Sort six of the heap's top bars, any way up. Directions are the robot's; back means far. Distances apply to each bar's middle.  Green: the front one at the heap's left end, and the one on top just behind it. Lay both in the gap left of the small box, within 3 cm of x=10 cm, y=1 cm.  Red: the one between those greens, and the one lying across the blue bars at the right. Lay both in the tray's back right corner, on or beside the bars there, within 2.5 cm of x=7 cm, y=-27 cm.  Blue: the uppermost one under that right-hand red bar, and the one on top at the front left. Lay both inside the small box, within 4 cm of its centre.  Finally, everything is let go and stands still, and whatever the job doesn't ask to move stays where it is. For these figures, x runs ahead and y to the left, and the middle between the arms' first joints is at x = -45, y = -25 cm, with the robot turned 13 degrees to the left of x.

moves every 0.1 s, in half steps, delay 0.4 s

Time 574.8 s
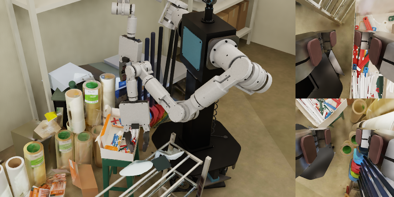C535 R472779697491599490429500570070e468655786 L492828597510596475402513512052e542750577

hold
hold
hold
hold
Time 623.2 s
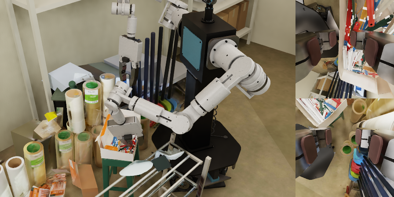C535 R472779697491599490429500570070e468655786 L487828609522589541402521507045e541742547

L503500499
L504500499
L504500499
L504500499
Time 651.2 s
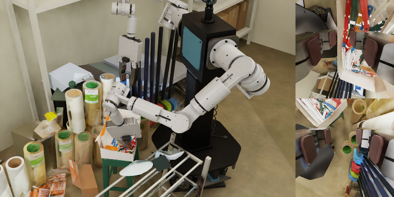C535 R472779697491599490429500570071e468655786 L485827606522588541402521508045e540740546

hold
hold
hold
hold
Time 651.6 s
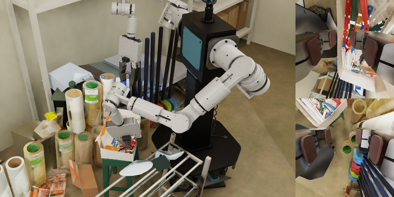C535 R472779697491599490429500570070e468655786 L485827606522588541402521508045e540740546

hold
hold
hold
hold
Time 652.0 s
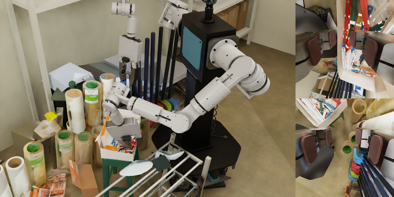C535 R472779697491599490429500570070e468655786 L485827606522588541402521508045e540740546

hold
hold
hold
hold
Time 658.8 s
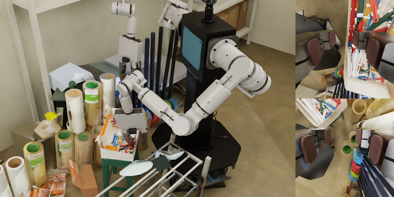C535 R472779697491599490429500570070e468655786 L490828611514596524401512511054e543746548

hold
hold
L500500500500500500506
hold
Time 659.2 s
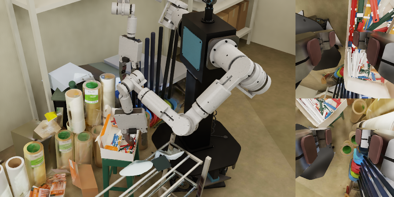C535 R472779697491599490429500570070e468655786 L490828610514596524401512511054e543746548

hold
hold
L500500500500500500508
hold
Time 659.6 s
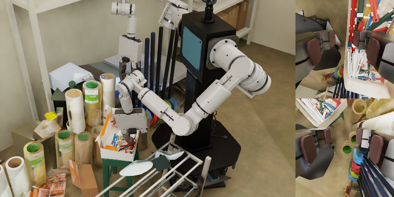C535 R472779697491599490429500570071e468655786 L490828611514596524401512511052e543746548

hold
L500500500500500500506
hold
hold
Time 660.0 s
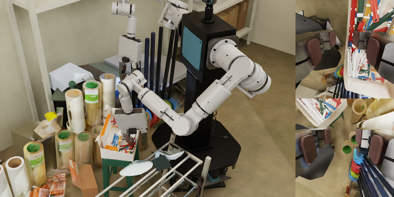C535 R472779697491599490429500570070e468655786 L490828611514596524401512511050e543746548

hold
L500500500500500500509
hold
hold
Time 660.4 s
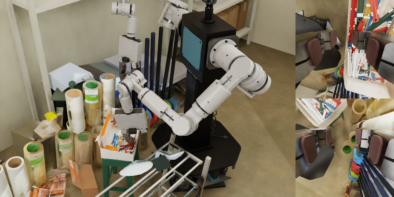C535 R472779697491599490429500570070e468655786 L490828611514596524401512511048e543746548

L500500500500500500506
hold
hold
hold
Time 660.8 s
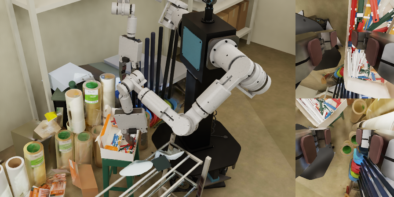C535 R472779697491599490429500570071e468655786 L490828611514596524401512511050e543746548

L500500500500500500508
hold
hold
L501502498500500500506
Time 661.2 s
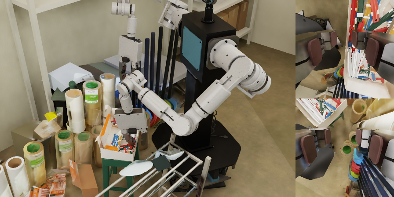C535 R472779697491599490429500570070e468655786 L490828610514596524401512511051e543746548

L501504498
L501504498
L501504496
L501504496500500500508
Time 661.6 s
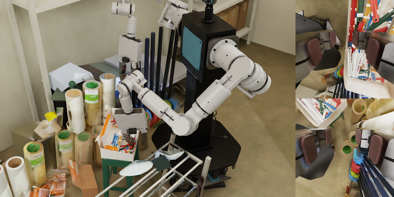C535 R472779697491599490429500570070e468655786 L490828610514596524401512511054e543746548

L501504496
hold
L501502498500500500506
L501504498
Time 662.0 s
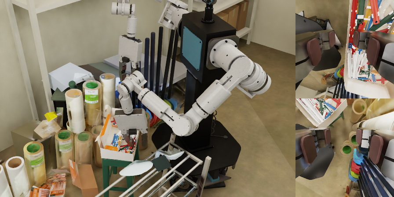C535 R472779697491599490429500570071e468655786 L490828610515596523401512511055e544746548

L501504498
L501504498
L501504498500500500508
L500504500
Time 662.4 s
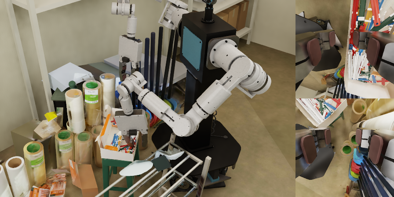C535 R472779697491599490429500570070e468655786 L491829609515596523401513511053e544747548

L500504500
L500504500501500498506
L500504500
L500504500
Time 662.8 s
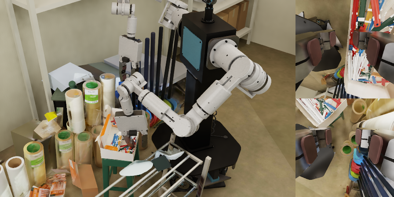C535 R472779697491599490429500570070e468655786 L491830609515596523401512511050e544747547

L500504500e504508506
L500504500e504510506
L502504501
hold
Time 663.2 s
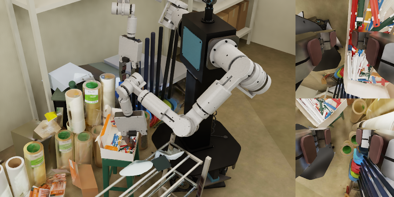C535 R472779697491599490429500570071e468655786 L490830609515596524401512512051e544747548

L500500500
hold
L500498500
L502498501
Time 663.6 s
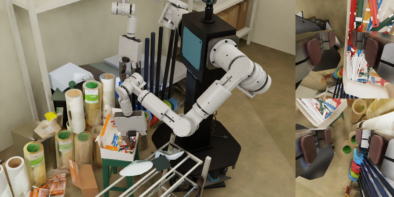C535 R472779697491599490429500570071e468655786 L490830609514596524401512511051e545748548

L503496499
L501496498
hold
hold
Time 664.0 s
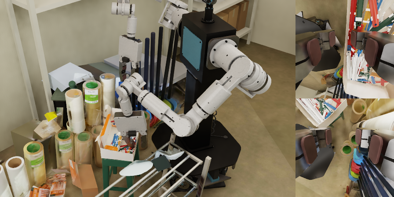C535 R472779697491599490429500570070e468655786 L490830609515596524401512511051e544748549

L499498502
L497498501
L496498501
L496498501
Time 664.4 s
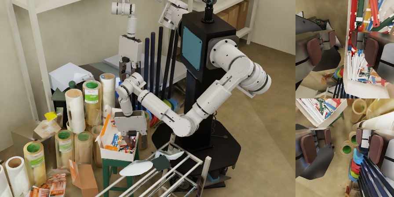C535 R472779697491599490429500570071e468655786 L490830609515596524401512511052e544748549

L496500501
L496500501
L496500501
L496500501
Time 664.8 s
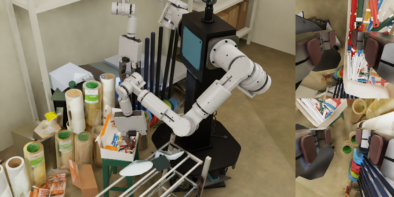C535 R472779697491599490429500570070e468655786 L490830609515596524401513511052e544747549

L496500501
hold
hold
hold
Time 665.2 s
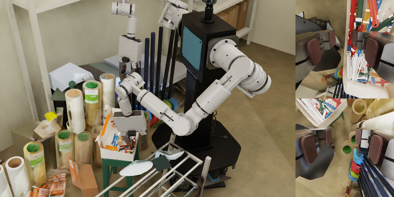C535 R472779697491599490429500570070e468655786 L490830609516596523402513511052e544747549

hold
hold
hold
hold
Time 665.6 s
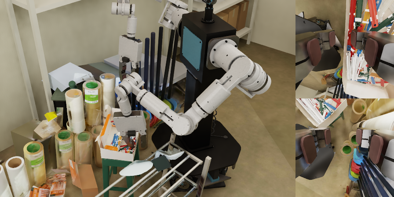C535 R472779697491599490429500570071e468655786 L489830609516596523402513511052e543746549

hold
hold
hold
hold
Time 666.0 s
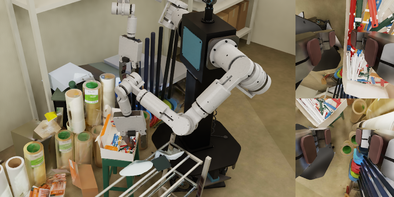C535 R472779697491599490429500570070e468655786 L489830609516596523402513511052e543746549

hold
hold
hold
hold
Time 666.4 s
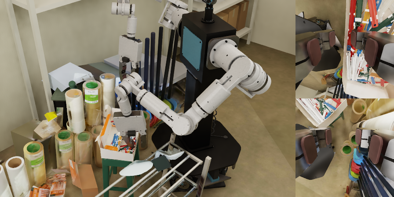C535 R472779697491599490429500570070e468655786 L489830609516596523402513511052e543746549

hold
hold
hold
hold
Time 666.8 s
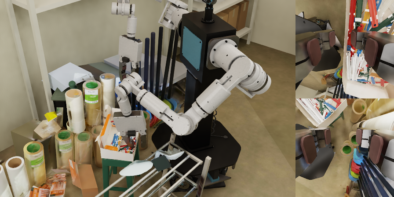C535 R472779697491599490429500570071e468655786 L489830609516596523402513511052e543746549

hold
hold
hold
hold
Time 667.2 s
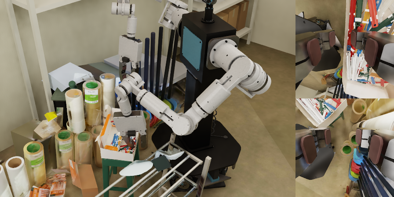C535 R472779697491599490429500570070e468655786 L489830609516596523402513511052e543746549

hold
hold
hold
hold
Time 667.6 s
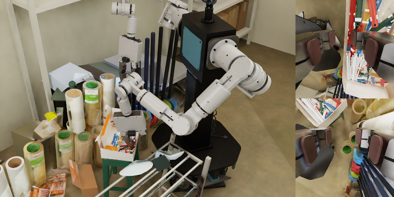C535 R472779697491599490429500570070e468655786 L489830609516596523402513511052e543746549

hold
hold
hold
hold
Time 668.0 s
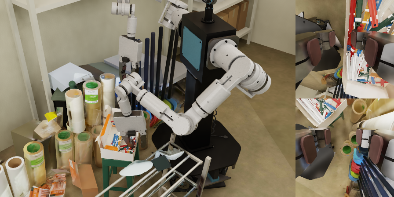C535 R472779697491599490429500570071e468655786 L489830609516596523402513511052e543746549

hold
hold
hold
hold
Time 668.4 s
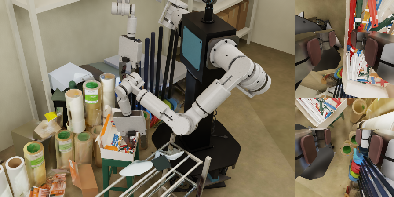C535 R472779697491599490429500570070e468655786 L489830609516596523402513511052e543746549

hold
hold
hold
hold
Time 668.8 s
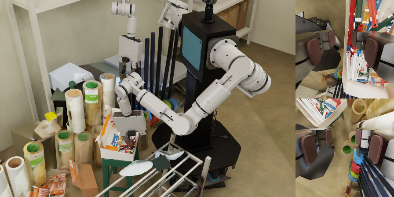C535 R472779697491599490429500570070e468655786 L489830609516596523402513511052e543746549

hold
hold
hold
hold
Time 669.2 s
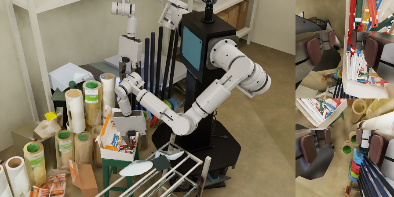C535 R472779697491599490429500570071e468655786 L489830609516596523402513511052e543746549

hold
hold
hold
hold
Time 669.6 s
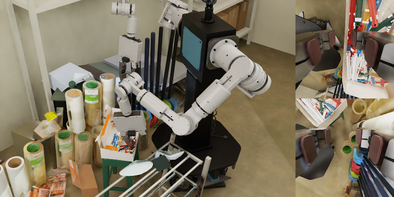C535 R472779697491599490429500570070e468655786 L489830609516596523402513511052e543746549

hold
L498500499
L499500497
L499500496
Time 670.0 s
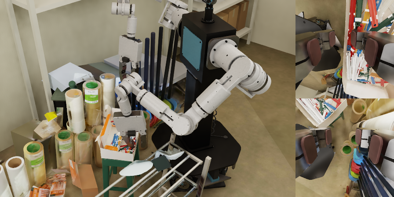C535 R472779697491599490429500570070e468655786 L489830609516596523402513511052e543746549

L500500494
hold
L501500498
L501500496
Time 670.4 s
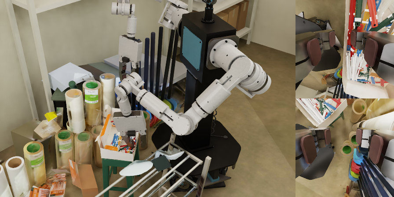C535 R472779697491599490429500570071e468655786 L489830609516596524402513512052e543746549

L500500494
L500500494
hold
L501500498
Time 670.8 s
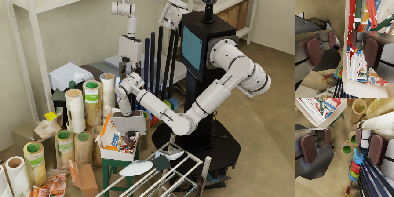C535 R472779697491599490429500570070e468655786 L489830608516596524402513512052e543746549

L499500496
L500500494
L499500496
L499502496
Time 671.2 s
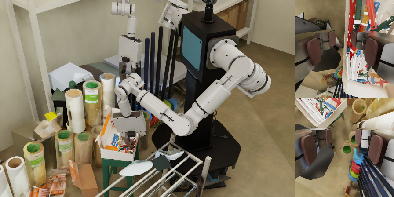C535 R472779697491599490429500570070e468655786 L489830607515596524402513512052e544746548

L499500496
L499500496
L499500496
L500500494
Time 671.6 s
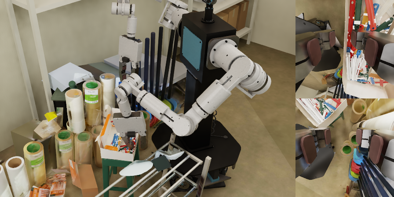C535 R472779697491599490429500570071e468655786 L489830607515596524402513512052e544746548

L500500500
L500500500
hold
hold
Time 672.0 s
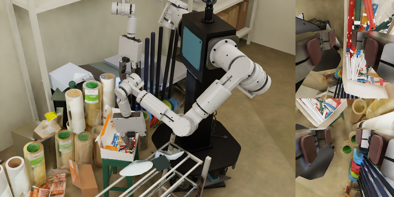C535 R472779697491599490429500570070e468655786 L489830606515596524402512513052e544746547

hold
hold
hold
hold
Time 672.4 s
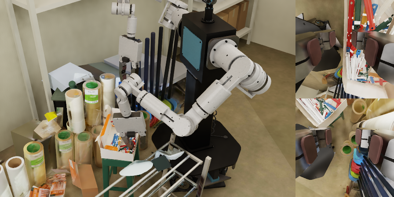C535 R472779697491599490429500570070e468655786 L488830606515596525402512513052e544746547

hold
hold
hold
hold
